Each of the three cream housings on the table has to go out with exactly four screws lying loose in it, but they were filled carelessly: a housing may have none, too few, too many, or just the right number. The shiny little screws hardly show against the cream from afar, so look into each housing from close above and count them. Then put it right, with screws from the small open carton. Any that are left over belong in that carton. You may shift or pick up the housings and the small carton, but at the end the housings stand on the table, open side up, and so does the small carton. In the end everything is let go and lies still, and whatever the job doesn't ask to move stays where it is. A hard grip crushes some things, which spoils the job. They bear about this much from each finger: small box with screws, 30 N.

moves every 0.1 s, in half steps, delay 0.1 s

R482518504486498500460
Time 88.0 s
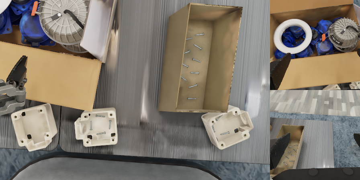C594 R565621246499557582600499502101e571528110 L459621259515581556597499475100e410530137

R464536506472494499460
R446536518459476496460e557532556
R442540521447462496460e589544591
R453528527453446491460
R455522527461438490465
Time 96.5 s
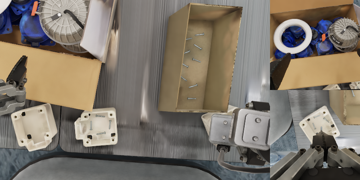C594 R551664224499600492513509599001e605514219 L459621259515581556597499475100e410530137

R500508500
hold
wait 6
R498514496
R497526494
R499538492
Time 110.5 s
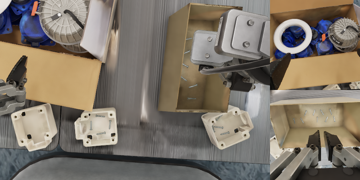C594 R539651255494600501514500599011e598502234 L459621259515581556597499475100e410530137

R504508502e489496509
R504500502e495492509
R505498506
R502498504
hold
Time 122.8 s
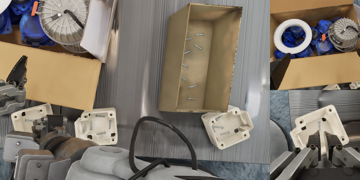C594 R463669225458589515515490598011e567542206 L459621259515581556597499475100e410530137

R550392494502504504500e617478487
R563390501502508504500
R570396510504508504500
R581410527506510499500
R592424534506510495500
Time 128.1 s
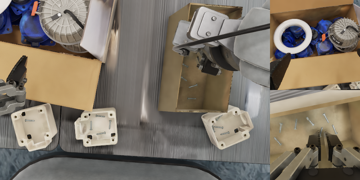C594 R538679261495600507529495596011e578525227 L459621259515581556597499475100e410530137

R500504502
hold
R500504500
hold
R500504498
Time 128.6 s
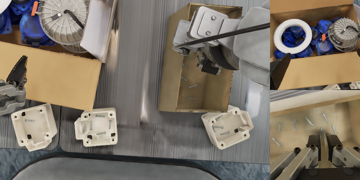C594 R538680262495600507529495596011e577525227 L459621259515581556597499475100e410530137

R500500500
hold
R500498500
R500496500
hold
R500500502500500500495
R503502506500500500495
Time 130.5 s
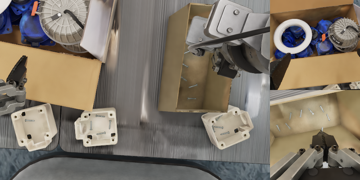C594 R541658260497600506529495596002e593511231 L459621259515581556597499475100e410530137

R441426462511498511500
R408438430512496517500
R387444424516494520500e515502488
R375460411515492525500e499516488
R375470409513490527500
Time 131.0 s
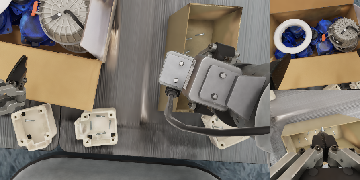C594 R520643248482596521528485595002e600509228 L459621259515581556597499475100e410530137

R378484413509492527500
R376492415505492528500
R375510427500490522500
R378524433498488516500
R382548453495490511500
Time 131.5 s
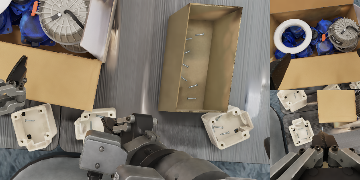C594 R487643229460589523522485596002e590521224 L459621259515581556597499475100e410530137

R389566462495490507500
R406584486496492502500
R421598499496494498500e403564460
R455582511e435552455
R479558510500502498500
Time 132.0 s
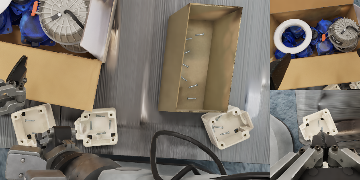C594 R463661223456589515515490598002e569533220 L459621259515581556597499475100e410530137

R495528509
R501510506
hold
hold
hold
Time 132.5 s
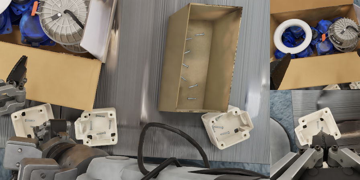C594 R463665225457589516515490598002e563537217 L459621259515581556597499475100e410530137

hold
R492512499
R486524502
R482534504
R485542508e466524466
R487542509e470526461
R491538509
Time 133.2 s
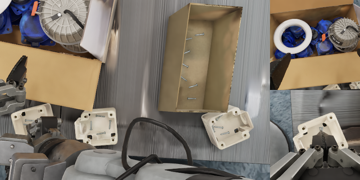C594 R458673225456588515514490598002e558541212 L459621259515581556597499475100e410530137

R493526509498502500514
R498518504498502500510
R501508506498504500507
hold
hold
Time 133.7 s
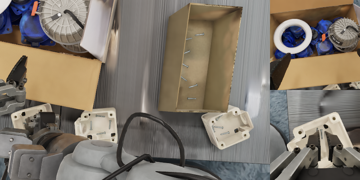C594 R457676226456588515515491598012e555545205 L459621259515581556597499475100e410530137

hold
hold
R508488497
R514476496
R520452496
R524432495
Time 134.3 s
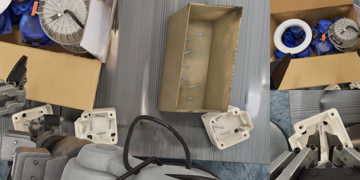C594 R461673225457589515515491598012e563543205 L459621259515581556597499475100e410530137

R539410492502496502500e603480503
R551394492502494502500e617470501
R566394499500496502500
R573400508502494502500
R591422520502492496500
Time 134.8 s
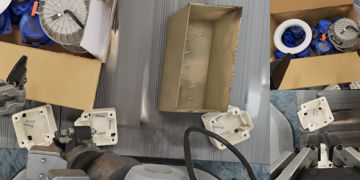C594 R478651224458590514512490599012e587535208 L459621259515581556597499475100e410530137

R599438523501492492500
R606458534498492484500
R613474538496490478500
R612488550493488475500
R616500549489488471500e511434561
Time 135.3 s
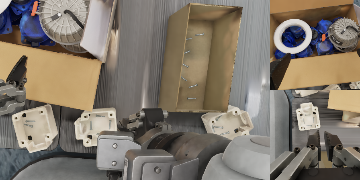C594 R506643230472596506502494600012e602520216 L459621259515581556597499475100e410530137

R617514557487490471500e493438567
R619524561485490473500
R612534562485492477500
R606540563488494481500
R569532543495498489500
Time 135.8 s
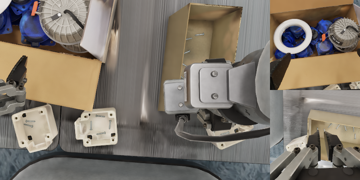C594 R533649242492599489494510599012e601509227 L459621259515581556597499475100e410530137

R539520526499500494500
R509508505
R502502502e493494509
Re495494509
R500500504
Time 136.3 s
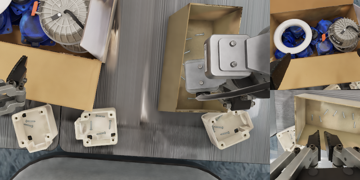C594 R538652245495599489494511599012e598508230 L459621259515581556597499475100e410530137

R500498504
hold
hold
hold
hold
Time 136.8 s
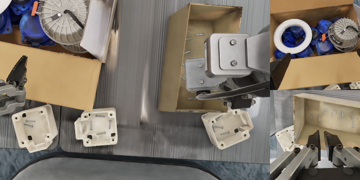C594 R538652245494599489494511599012e597509230 L459621259515581556597499475100e410530137

hold
R498516498
R498532496500498500500
R497554490
R501568490500496498500
R503578488
R503580490
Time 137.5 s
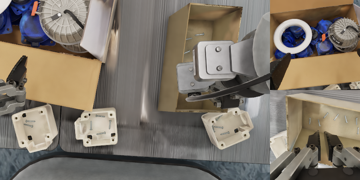C594 R536664244494599489491510599012e591516229 L459621259515581556597499475100e410530137

R505572489
R505564491
R506546495
R506530495
R504514498
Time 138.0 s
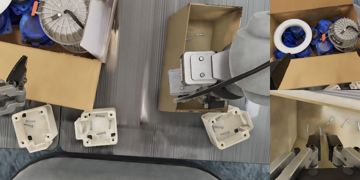C594 R536677243495599490491510599012e582524226 L459621259515581556597499475100e410530137

R501506494
R499502494
R499502494
R500502496
R500502496
R500502496
hold
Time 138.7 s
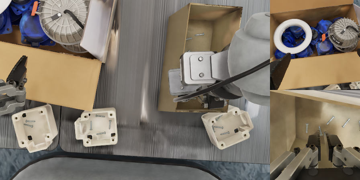C594 R536678243495599489491510599012e581525225 L459621259515581556597499475100e410530137

hold
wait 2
R500502500
R500506500
R500506498
R500506498
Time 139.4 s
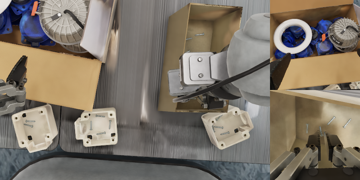C594 R536679242495599489491510599012e580526225 L459621259515581556597499475100e410530137

R500506500
R500504500
R502504500
hold
R500502500e505508489
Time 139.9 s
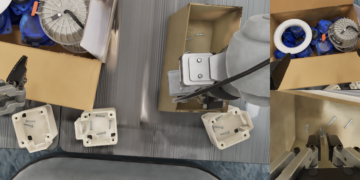C594 R536680242495599489491510599012e579527224 L459621259515581556597499475100e410530137

R498502498e505510487
R498504498
R502504502
R500500500
hold
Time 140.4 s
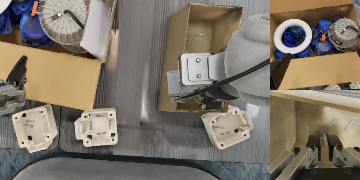C594 R536680242495599489492511599012e580528224 L459621259515581556597499475100e410530137

hold
hold
R500502500500500500495
R500504500500500500495
R500504500500500500495
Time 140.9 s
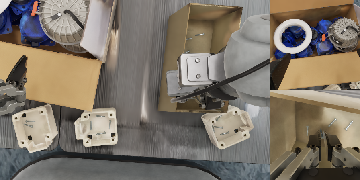C594 R536680242495599489492510599006e580528223 L459621259515581556597499475100e410530137

R500502498500500500495
hold
hold
hold
R500482500
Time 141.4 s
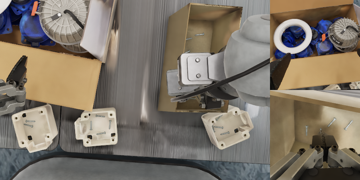C594 R536680242495599489492510599002e581526224 L459621259515581556597499475100e410530137

R502462502498500500508
R500432514
R498410522
R494402519
R492400517
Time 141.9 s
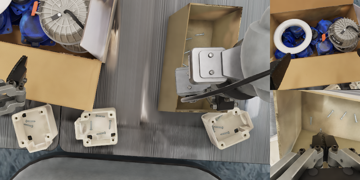C594 R538665243496599488493512599002e591519226 L459621259515581556597499475100e410530137

R472414503505500506500
R453428493509500509500
R418440467514502517500
R393442458519506522500
R375452439517510530500
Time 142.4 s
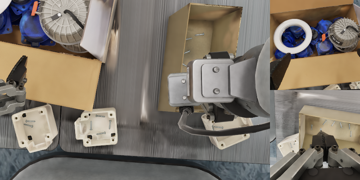C594 R525648240487599499495500600002e601513223 L459621259515581556597499475100e410530137

R370460438516510534500
R375474441512512533500
R371484448508512531500
R372504454503510526500
R373518460500510520500
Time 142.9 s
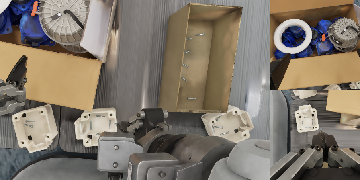C594 R493643227461591512507490599002e599525212 L459621259515581556597499475100e410530137

R384544475499510512500
R394562484499508508500
R411582500500506504500
R428594508500506500500
R461578514502506496500
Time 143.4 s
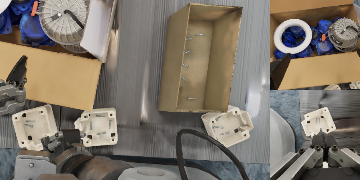C594 R465658222454588513513492599002e579539207 L459621259515581556597499475100e410530137

R483554514
R497528512
R501510508
hold
hold
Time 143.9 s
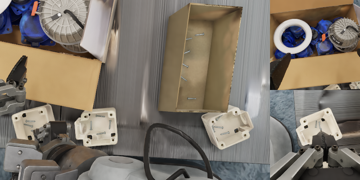C594 R463665224456589515515491598002e569543206 L459621259515581556597499475100e410530137

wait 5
R492512501
R486524504
R484536504
R487544508
R491544505
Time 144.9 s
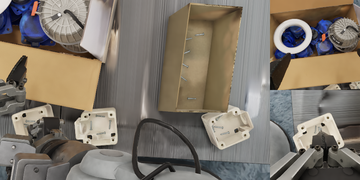C594 R459670225455588515515491598002e563544204 L459621259515581556597499475100e410530137

R492538505e461512478
R498528502500500498514e475512479
R500518502498504500510
R502510504500502500507
R502504502
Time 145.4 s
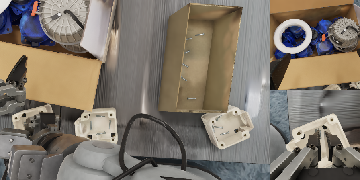C594 R457676226456588515515491598012e556546201 L459621259515581556597499475100e410530137

hold
hold
R502496498
R506490497
R512480497
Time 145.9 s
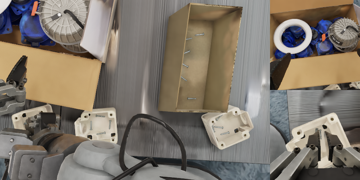C594 R457676225456588515515491598012e558546201 L459621259515581556597499475100e410530137

R516470500
R516458500
R518450498
R530426495e580488493
R542406493502500502500e597480489
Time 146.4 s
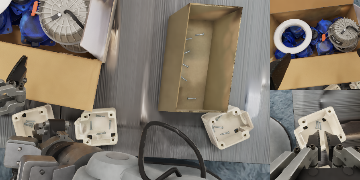C594 R465666224457589515515490598012e572543202 L459621259515581556597499475100e410530137

R556398500504502502500
R567396509506502501500
R584412529508502499500
R593426540510502497500
R600448553511502491500
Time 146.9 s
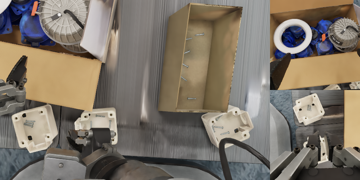C594 R486645227459589520516486598012e595534201 L459621259515581556597499475100e410530137

R603464559508502485500
R604480567504500481500
R606492571502498478500
R607504577499498474500e516450555
R605514577495498472500e503450564
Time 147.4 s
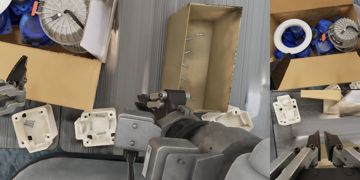C594 R512641242475595521513482597012e607522207 L459621259515581556597499475100e410530137

R608524585491496475500
R606530585489496477500
R602536585492498479500
R594540582492498483500
R564530555495500491500
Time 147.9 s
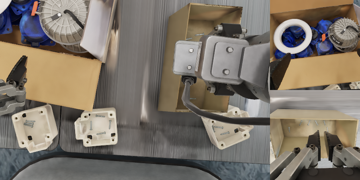C594 R535649260492599511506490599012e604514220 L459621259515581556597499475100e410530137

R540518534499502494500
R513510509
Re495494511
Re499492508
R502498504
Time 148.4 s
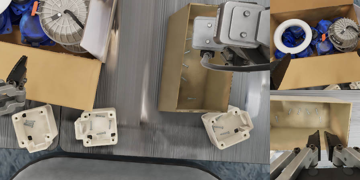C594 R540652263494599510507491599012e602513223 L459621259515581556597499475100e410530137

R502498504
R502498504
R502498504
hold
hold
hold
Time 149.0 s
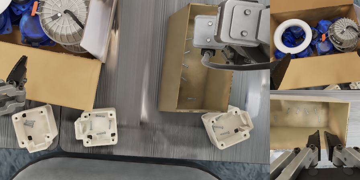C594 R540652264495599510507490599012e601514223 L459621259515581556597499475100e410530137

R500516500500502500500
R500532502500504500500
R498554502500506500500
R496568504
R498576504
R503578506
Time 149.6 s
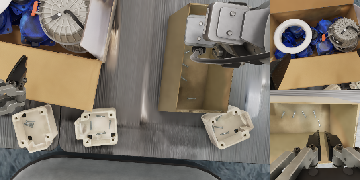C594 R538664266494599511510489599012e593520223 L459621259515581556597499475100e410530137

R507572505
R508566501
R508546499
R510530497
R506516497
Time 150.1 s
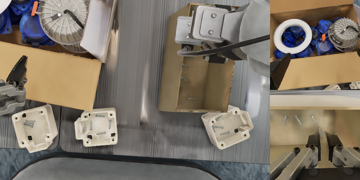C594 R539678268495599511510489599012e582528222 L459621259515581556597499475100e410530137

R502508496
R499504494
R499502494
R499502494
R500502496
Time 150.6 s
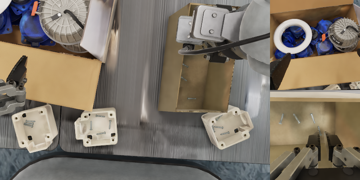C594 R539678267495599511510489599012e581529222 L459621259515581556597499475100e410530137

hold
hold
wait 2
R498502500
R498506500
R498508500
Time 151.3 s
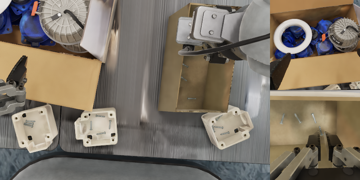C594 R539679267495599511510490599012e581529221 L459621259515581556597499475100e410530137

R500506500
R502504500
R500504500
hold
R500502500
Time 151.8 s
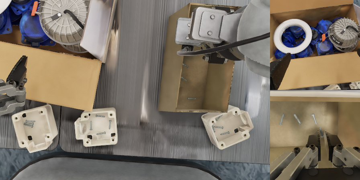C594 R539680267495599511510490599012e579530221 L459621259515581556597499475100e410530137

R500504500
R500504502
R500500500
hold
R500498500
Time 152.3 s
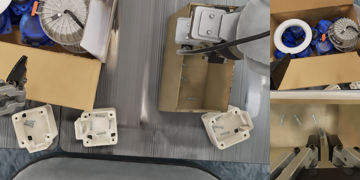C594 R539680267495599511510490599012e579530221 L459621259515581556597499475100e410530137

hold
R500502500500500500495
R500504502500500500495
R500502500500500500495
R500500504500500500495
